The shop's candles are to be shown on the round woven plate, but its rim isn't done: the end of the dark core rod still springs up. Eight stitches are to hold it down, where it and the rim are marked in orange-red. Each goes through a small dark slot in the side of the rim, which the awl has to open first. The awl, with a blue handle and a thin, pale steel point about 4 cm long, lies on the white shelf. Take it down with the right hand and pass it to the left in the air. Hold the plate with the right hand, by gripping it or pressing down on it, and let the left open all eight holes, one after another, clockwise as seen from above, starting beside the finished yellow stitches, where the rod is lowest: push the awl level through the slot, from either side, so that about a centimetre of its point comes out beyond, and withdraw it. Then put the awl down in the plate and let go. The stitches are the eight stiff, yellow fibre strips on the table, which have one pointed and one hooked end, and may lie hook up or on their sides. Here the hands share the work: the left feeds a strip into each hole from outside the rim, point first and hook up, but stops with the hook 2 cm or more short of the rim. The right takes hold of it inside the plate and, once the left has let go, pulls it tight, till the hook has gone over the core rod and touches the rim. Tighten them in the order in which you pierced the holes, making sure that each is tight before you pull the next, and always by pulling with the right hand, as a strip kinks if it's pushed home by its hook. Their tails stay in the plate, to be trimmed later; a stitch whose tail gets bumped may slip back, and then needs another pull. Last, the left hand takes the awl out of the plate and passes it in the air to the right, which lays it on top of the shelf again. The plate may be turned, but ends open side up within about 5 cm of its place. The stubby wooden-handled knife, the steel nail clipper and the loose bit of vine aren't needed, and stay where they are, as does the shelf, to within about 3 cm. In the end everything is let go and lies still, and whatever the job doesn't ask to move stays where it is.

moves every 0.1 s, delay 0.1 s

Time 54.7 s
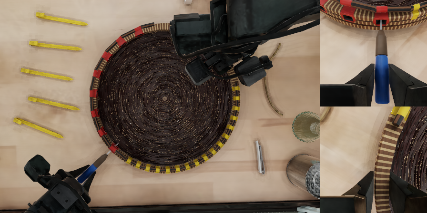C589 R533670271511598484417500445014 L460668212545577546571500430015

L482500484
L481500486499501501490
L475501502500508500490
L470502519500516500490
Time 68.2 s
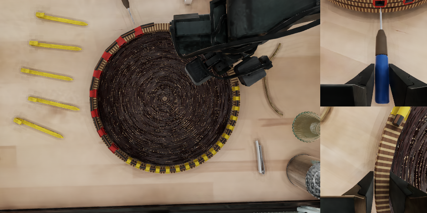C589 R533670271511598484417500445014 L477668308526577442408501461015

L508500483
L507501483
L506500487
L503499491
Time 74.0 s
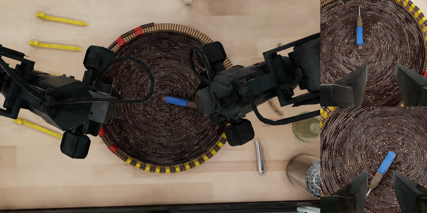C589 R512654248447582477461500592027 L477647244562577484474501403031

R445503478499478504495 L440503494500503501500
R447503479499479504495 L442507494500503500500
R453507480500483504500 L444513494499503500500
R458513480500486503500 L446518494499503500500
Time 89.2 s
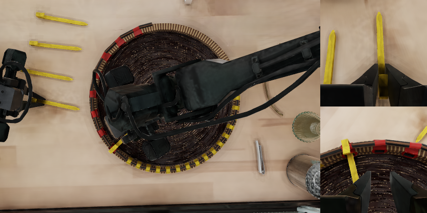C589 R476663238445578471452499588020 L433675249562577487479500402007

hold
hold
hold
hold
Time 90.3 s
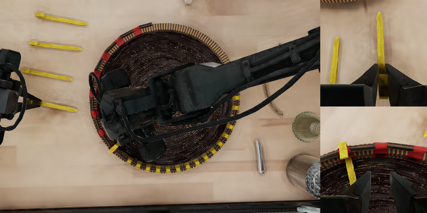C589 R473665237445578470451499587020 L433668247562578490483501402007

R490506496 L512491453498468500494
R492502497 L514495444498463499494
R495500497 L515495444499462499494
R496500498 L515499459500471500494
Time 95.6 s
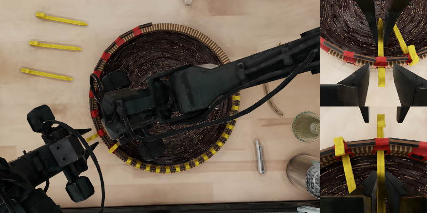C589 R474668238445578470451499587007 L465660231555577533550501413025

R504500502 L511507505
L506511502
L502510501
L501507500
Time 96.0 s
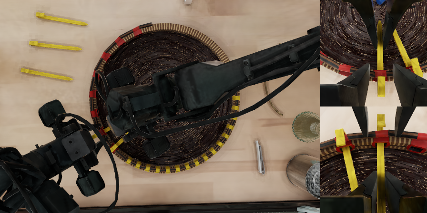C589 R476668238445578470451499587007 L468662233555577532549501413025

R504500502 L499504500
R507499504 L499503500
R510502505 L499502500
R510501504 L499502500
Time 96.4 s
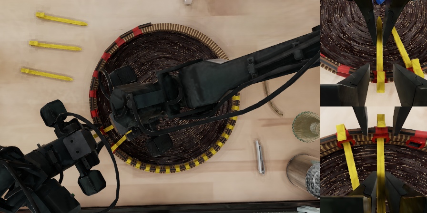C589 R478668240445578470451499587008 L469663233556576532550500413025

R507500503 L499502500
R504501502 L499503501
R502501501500500499514 L499502501
R501500501500500499508
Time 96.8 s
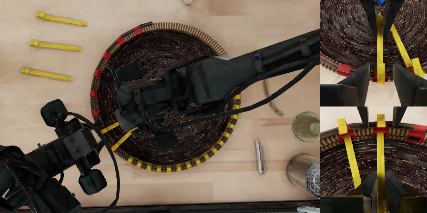C589 R480668241444577470452499587008 L469663234556576533550500414025

R501500500501500499505 L496493498
R501498499 L492486497
R500491500 L480485493499502500500
R500485500 L470487491499503499500
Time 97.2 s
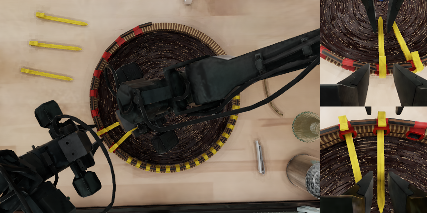C589 R480667241445578471451499587015 L465660232555577532549501413025

R496486503499504501500 L465497510500511500500
R491488506498509503500 L467504530500518501500
R488495509498515504504 L468508543500523502500
R486499511498517505500 L466507544500525502500
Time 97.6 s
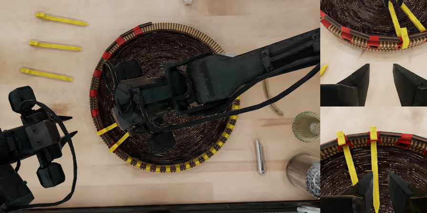C589 R478662242441576474459499591016 L452660239558579521532502405025

R488501509498515505505 L466507545500525502500
R490502507499512503500 L466507544500524502500
R495502503499506501500 L467510542501522503500
L469512539501521503500
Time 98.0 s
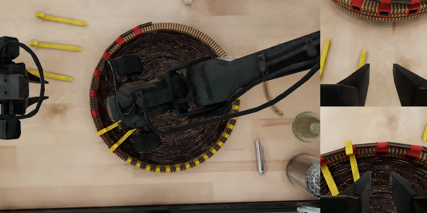C589 R473662246432572486478498597020 L436664259557582499496501400025

L482513523500513501500
L493514508500506500500
L501506502
L502500501
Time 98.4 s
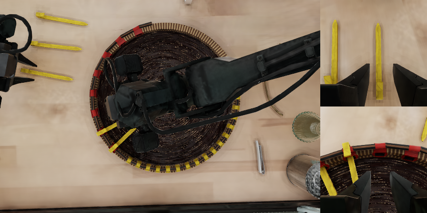C589 R473662246432572485478499597020 L431669265555583491483501401025

L502498500
L502498500
L502498501
L501498501
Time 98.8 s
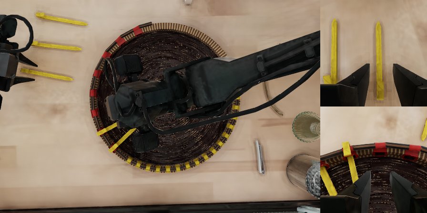C589 R473663246432572485478499597020 L431669265555583491483501401025

hold
hold
hold
hold
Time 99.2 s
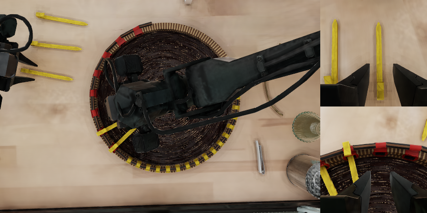C589 R473663246433572485477499597020 L431669265555583491483501401025

L500508500
L500516500499499500500
L500516501
L500513500
L499509500500500499490
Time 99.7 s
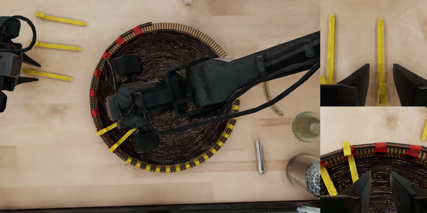C589 R473663246433572485477499597020 L431673265556583491484500401025

L500506500500500499490
L499504500500500500478
L499502500500500500483
L499501500500500500493
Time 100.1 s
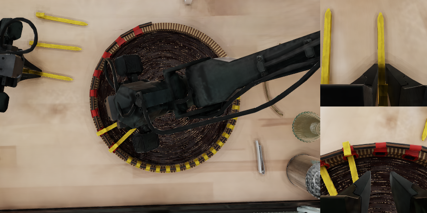C589 R473663246433572485477499597020 L431675265556582491484500401007

L500500500500500500494
L499501500500500501494
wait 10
R497503499 L500492501
R493505500 L500484500
R490509499 L502475494500497500494
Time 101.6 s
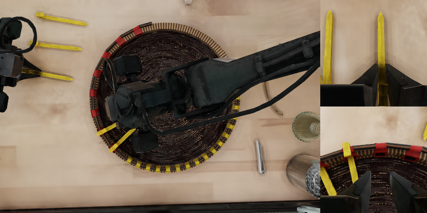C589 R472663246433572485477499597020 L431674265556582491484500401007

R488510498 L503471488500495499494
R488508497 L506479471500488499494
R490506498 L508491456499483499494
R492502498 L509496447499479499494
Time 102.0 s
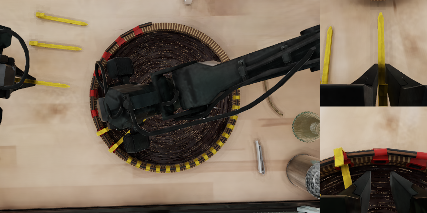C589 R468667245433572485478499597020 L432665257557582497494501400007

R494501499 L510496447499477499494
R496500499 L512499460499483500494
R498501499 L516502475499488500494
L516504491501496500494
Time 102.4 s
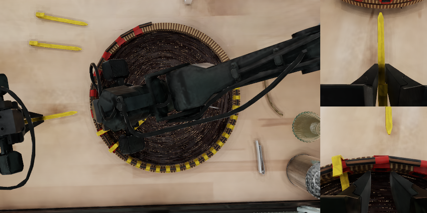C589 R466668244433572485478499597020 L437665239555582512521500402007

L514504498
L507503502
L502502501
hold
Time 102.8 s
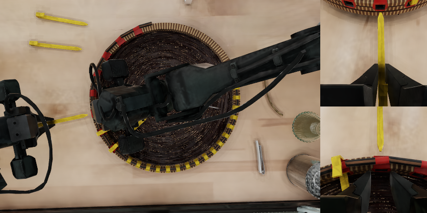C589 R466668244433572485477499597020 L441666238555582514523501403007

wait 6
L505500501
R500500499 L510499502
L514498502
L514499503
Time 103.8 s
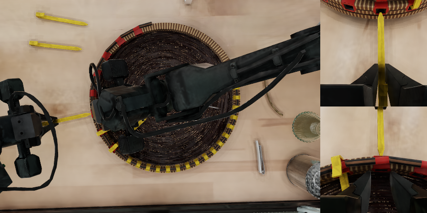C589 R466668244433572485477499597020 L444666239555582514523501403007

L519499503
L523500505
L526498505
L525498505
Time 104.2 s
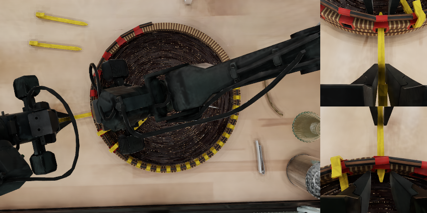C589 R466668244433573485477499597020 L453666241555582514523501403007

L520499504
L516499503
R500499500501500501492 L508500501
R501500500500500500492 L503499500
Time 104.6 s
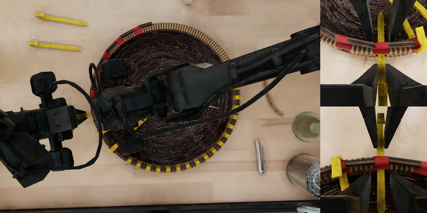C589 R466668244433572485477499597019 L459666242555582514523501403007

R501500500500500500482
R500499500500500500486
R500500500500500500494
R500500500500500500494
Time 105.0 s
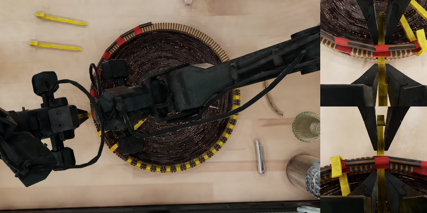C589 R466668245432572485478499597007 L459666242555583514523501403007

R501501501500500500494
hold
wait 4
L500500500500500500520
L500500500500500500520
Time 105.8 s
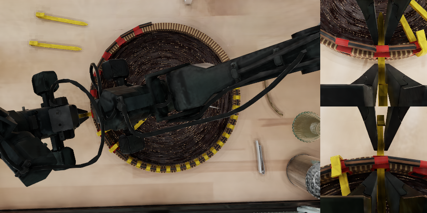C589 R466668245432572485478499597007 L459666242555583514523501403009

L500497500500500499515
L500496500
R504500501 L500490500
R509500502 L501485500
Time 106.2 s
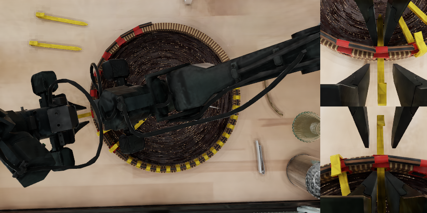C589 R467668245433572485478499597007 L459664242555582514523501403025

R514500502 L506485501
R518500503 L512489503
R514500503 L514495503
R510500503 L512501503
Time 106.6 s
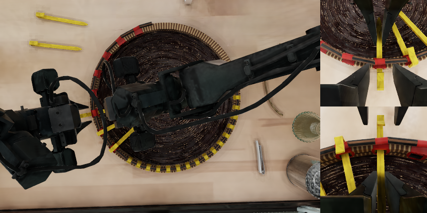C589 R472668246433572485477499597007 L462660242556582514523500403025

R505500501 L508507502
L505512500
L501511500
L500509500
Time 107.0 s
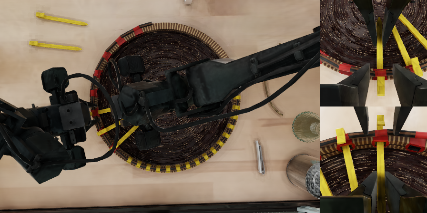C589 R474668246433572485477499597008 L465663243556582514523500403025

R504500501 L499505500
R508499501 L499503501
R511501502 L498503501
R511501502 L499503501
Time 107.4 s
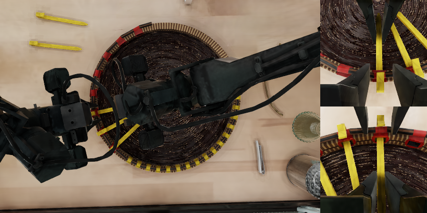C589 R477668247433572485477499597008 L466663243556581513523500403025

R507500502 L499502501
R504500501 L499502501
R502499500500500500514 L498503500
R502500500501500500508 L499502500
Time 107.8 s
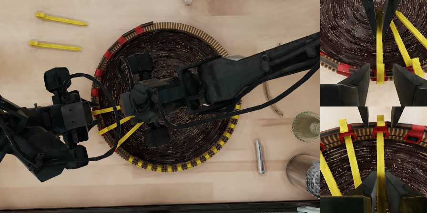C589 R478668247432572485477499597009 L466663243557581514524500403025

R501499500500500499505 L495494499
L493485499
R500492500 L480485499
R500485500 L470486498
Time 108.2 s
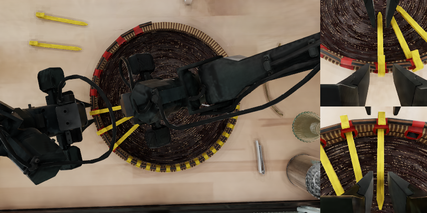C589 R479667248433573486477499597015 L461660243555582514523501403025

R496485504500505499500 L467497517500505498500
R493489507500510498500 L472502536500509497500
R490496511500515496504 L476506547501511496500
R488500514500517495500 L475506549500511496500
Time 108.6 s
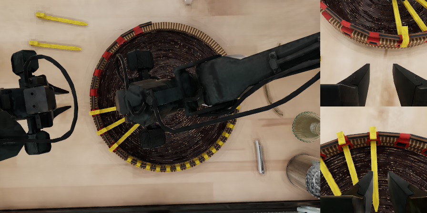C589 R477662249433574491486499599016 L450660252557582509515501401025

R490501513500515495505 L475506550500511496500
R492502511500511496500 L475506549501512496500
R496501505500505498500 L476508546501511496505
R499500501 L477511543501511497505
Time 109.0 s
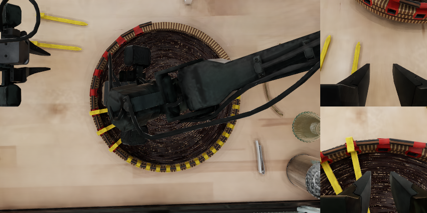C589 R473663254438578504505499600020 L438664274561579499498500400026

R500501500 L487513525501507498500
L497511510501503498500
L501506503
L501501502
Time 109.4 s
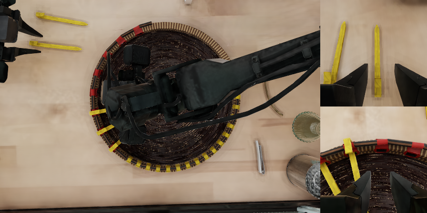C589 R473663254438578504504499600020 L434669280562578495492500400029

L502498501
L502498501
L502497501
L502497501
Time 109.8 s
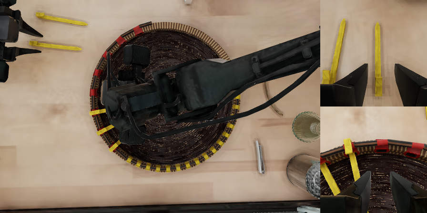C589 R473663254437578504504499600020 L434669280562578494491500400029

L501498501
hold
hold
hold
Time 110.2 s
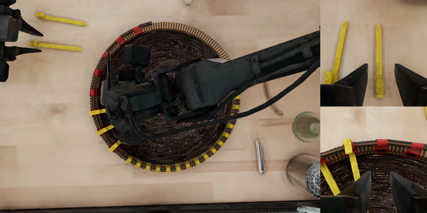C589 R473663254438578504504499600020 L434668280563578495492500400029

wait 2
L499508500
L499516502500500499500
L500516502500500499493
L500513501500500499493
L499510500500500500489
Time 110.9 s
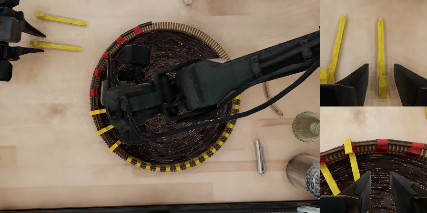C589 R473663254438578504504499600020 L434674281564577495492500400024

L500506500500500500492
L500503499500500501479
L500501500500500500483
L500501501500500500494
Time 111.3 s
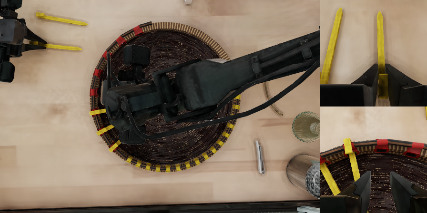C589 R473663254438578504504499600020 L434675281564577495491500400007

L499500500500500500494
L500500500500500500494
hold
hold
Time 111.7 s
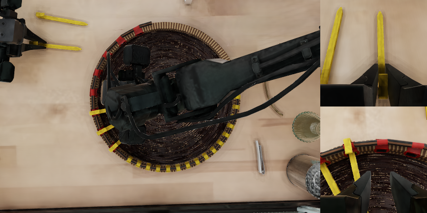C589 R473663254438578504504499600020 L434675281564577495492500400007

hold
hold
R497503501 L500491500
R493506502 L499481499
R489508502500501500500 L498476489500499501494
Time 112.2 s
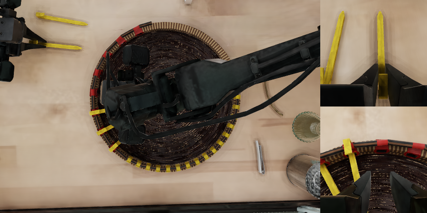C589 R472664254438578504505499600020 L433672281563577495492500400007

R487510502 L499474480
R489509502 L499483462500498500494
R494505500 L500492470
R493502501 L499495459499497499494
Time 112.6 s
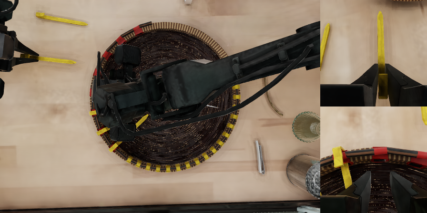C589 R468667255438578505506499600020 L433666270563578497495500400007

R494502500 L504497458
R495502500 L509498458499497498494
R497500500 L513502478
R498500500 L514504492
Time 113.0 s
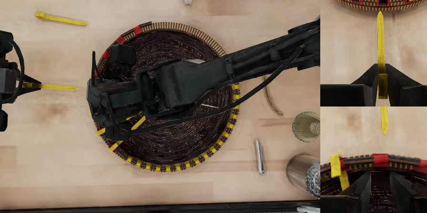C589 R466668255438578505506499600020 L435665256564577498496500400007

L510503500
L504500499
hold
hold
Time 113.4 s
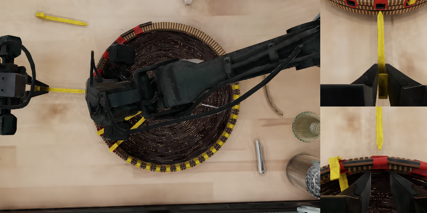C589 R466668255438578505506499600020 L438666255563577498496501400007

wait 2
R499500500 L505500499
L510500499
L514499498
L515499498
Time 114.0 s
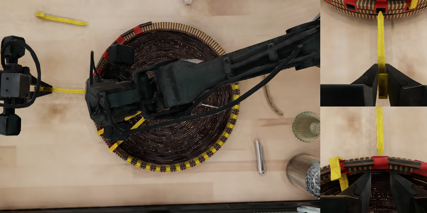C589 R466668255438578504506499600020 L441666255563577498496501400007

L519499498
L523498498
L527498497
L527499498
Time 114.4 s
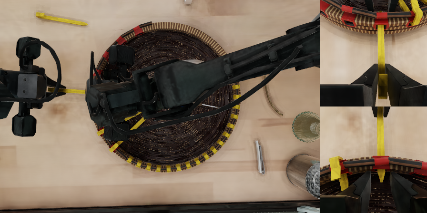C589 R466668255438578504505499600020 L450666255563578498496500400007

L523499498
L517499499
R500499500500500500492 L509499499
R501500500500500500492 L503500499
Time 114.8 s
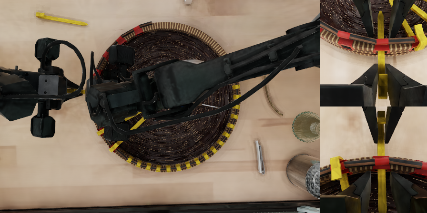C589 R466668255438578504505499600019 L457666254563578498496500400007

R501500500500500500482
R501501500500500500486
R500500500500500500493
R500499500500500500494
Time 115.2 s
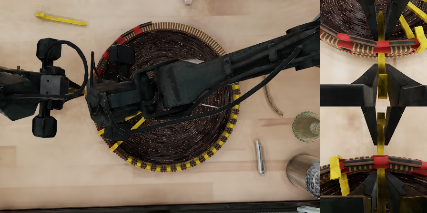C589 R466668255438578504505499600007 L457666254563577498496500400007

R500499500500500500494
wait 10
L500499500501500499520
L499499500501501500520
L499497500500500500515
L499496500
R505500499 L501489499
